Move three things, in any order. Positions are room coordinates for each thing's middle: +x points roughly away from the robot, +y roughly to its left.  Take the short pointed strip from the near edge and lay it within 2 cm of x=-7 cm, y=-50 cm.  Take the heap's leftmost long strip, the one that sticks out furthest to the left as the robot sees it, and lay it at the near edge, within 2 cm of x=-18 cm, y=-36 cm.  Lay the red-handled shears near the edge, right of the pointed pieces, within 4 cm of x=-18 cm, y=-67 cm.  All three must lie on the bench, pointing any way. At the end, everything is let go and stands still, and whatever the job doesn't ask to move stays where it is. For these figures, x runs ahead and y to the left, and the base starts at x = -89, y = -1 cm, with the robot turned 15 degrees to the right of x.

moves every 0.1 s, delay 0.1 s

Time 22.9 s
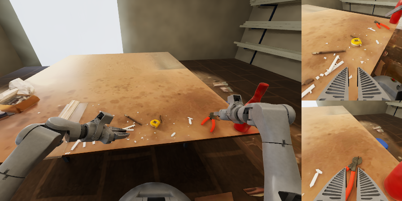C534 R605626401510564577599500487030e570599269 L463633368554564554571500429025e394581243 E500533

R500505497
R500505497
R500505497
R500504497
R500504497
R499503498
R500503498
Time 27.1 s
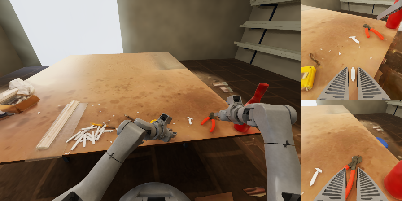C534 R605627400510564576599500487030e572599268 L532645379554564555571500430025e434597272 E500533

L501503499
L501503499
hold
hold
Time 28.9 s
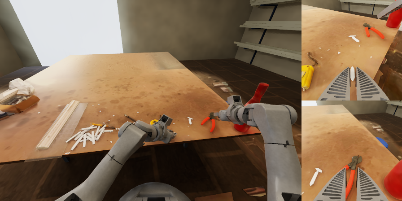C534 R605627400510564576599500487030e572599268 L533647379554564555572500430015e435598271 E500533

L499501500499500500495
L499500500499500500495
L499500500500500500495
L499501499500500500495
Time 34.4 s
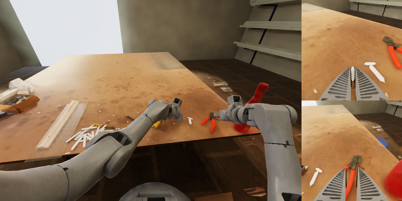C534 R605627400510564576599500487031e572599268 L552646419547564561579500439010e459573305 E500533

L501501499500500500511
hold
hold
hold
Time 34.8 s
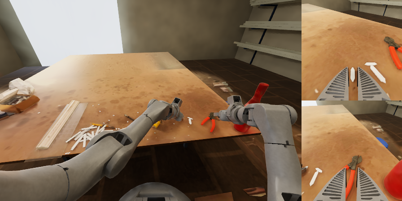C534 R605627400510564576599500487031e572599268 L552646420546564561580500440025e459573304 E500533

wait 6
L499486500
L498472500
L480465494
L461466487
L444483481500499500496
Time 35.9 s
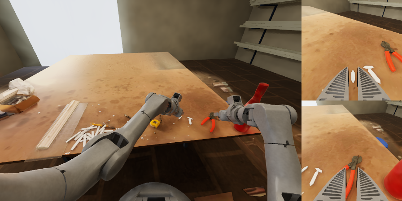C534 R605627400510564576599500487031e572599268 L548634418546564561580500439025e454576302 E500533

L436497478
L431505475500498500500
L431505475
L433506474e448512466
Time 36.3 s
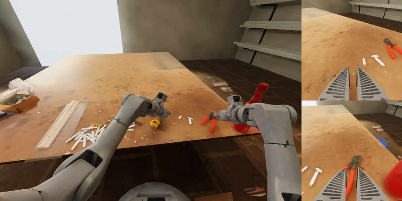C534 R605627400510564576599500487031e572599268 L524630409546563563580500440021e436586292 E500533

L432505475500498500500
L431504475
L434506473500498501500
L434505473
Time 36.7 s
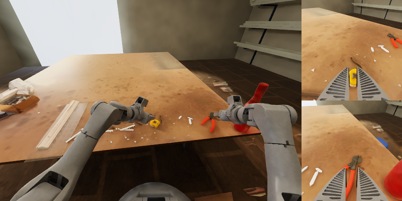C534 R605627400510564576599500487031e572599268 L497631400546562564582500442021e417589277 E500533

L436505473501499500500e455489455
L435505474
L435506473
L436505472500499501500
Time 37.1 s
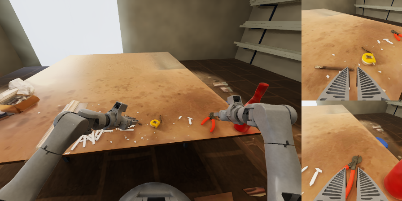C534 R605627400510564576599500487031e572599268 L474631391545561566583500444021e402586262 E500533

L437505472
L439507471500499500500
L438507472
L438508471499499500500
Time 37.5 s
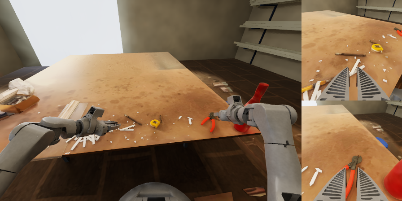C534 R605627400510564576599500487031e572599268 L448630382544559568583501445021e391578243 E500533

L438507472500499500500
L439507472500499499500
L438507473
L436505474499498500500
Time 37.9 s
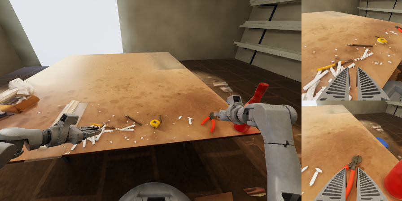C534 R605627400510564576599500487031e572599268 L420631370544558569584500446021e386570228 E500533

L435504475
L436504474500498500500
L435503475e498493491
L439503477501498500500
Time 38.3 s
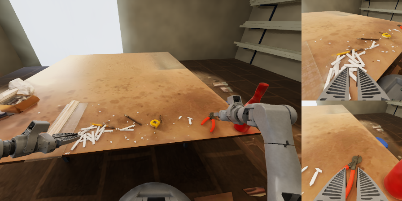C534 R605627400510564576599500487031e572599268 L394631360543558569585499447021e384565222 E500533

L442500480
L450499484
L456498488501499501500
L466497492e491483508
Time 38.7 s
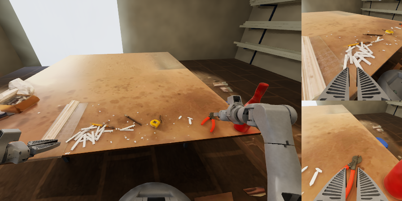C534 R605627400510564576599500487031e572599268 L373633351543557570586499449021e383562222 E500533

L473496494e490482507
L485500496
L495499499
hold
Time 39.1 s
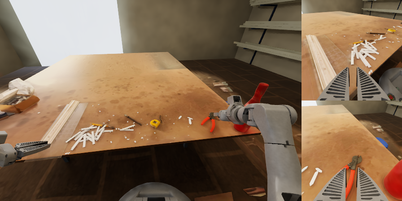C534 R605627400510564576599500487031e572599268 L364632349542557571586500449021e380558225 E500533

L500498501
L500498501
L500498501
hold
L506502511500499499500
L511506521
L518510533500499498500
L520511541500499498500e497502530
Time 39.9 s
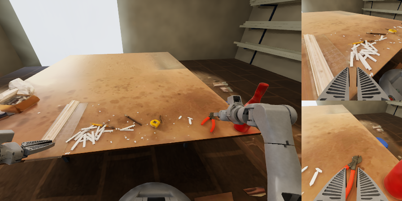C534 R605627400510564576599500487031e572599268 L368635354542557571586498450021e380559228 E500533

L516512537e498502530
L510512531500500500500
L506512520
L499510513
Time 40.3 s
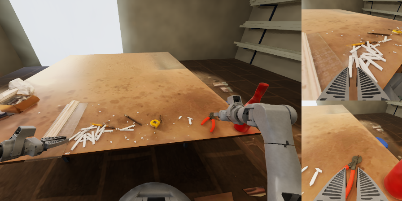C534 R605627400510564576599500487031e572599268 L376642366544557570586495449021e380561238 E500533

L498509505
L499506503
L500504501
L500504500
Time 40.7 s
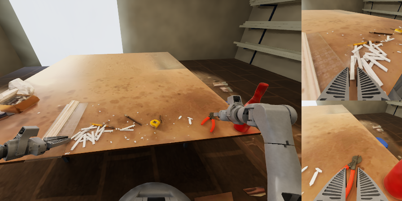C534 R605627400510564576599500487031e572599268 L375645368544556570586496450021e381562242 E500533

L499503500
L499502500
hold
hold
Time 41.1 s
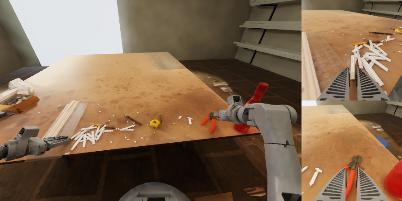C534 R605627400510564576599500487031e572599268 L375645368543556571586496450021e381563242 E500533

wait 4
L500501500
L500502500
L500502500
L500502500
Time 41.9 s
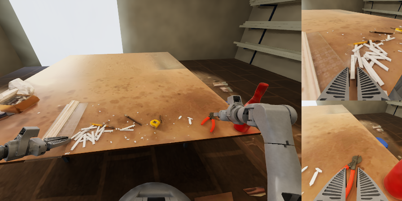C534 R605627400510564576599500487031e572599268 L375646368543556571586496450021e381563242 E500533

L500502500
L500502500
L501502500500500500495
L500502499500500500495
